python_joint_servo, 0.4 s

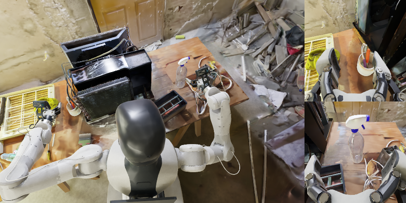R joints -74 -37 108 -119 -23 -4 62, 501 -333 314, 91 35 -22, 36 -93 1, 122. L joints 42 30 -6 -113 -2 -9 22, 391 553 221, 97 -2 -22, -2 -100 -1, 68. Camera -185 -46 1226, 49 -2 -87, -4 -100 -1
right.servo_j([-1.286, -0.654, 1.885, -2.078, -0.399, -0.063, 1.086])
right.gripper.move(0.122)
left.servo_j([0.737, 0.517, -0.101, -1.975, -0.043, -0.156, 0.390])
left.gripper.move(0.068)

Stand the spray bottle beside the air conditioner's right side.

right.servo_j([-1.355, -0.767, 1.733, -1.846, -0.564, -0.308, 0.816])
right.gripper.move(0.119)
left.servo_j([0.739, 0.842, -0.406, -2.119, -0.372, -0.230, -0.149])
left.gripper.move(0.079)
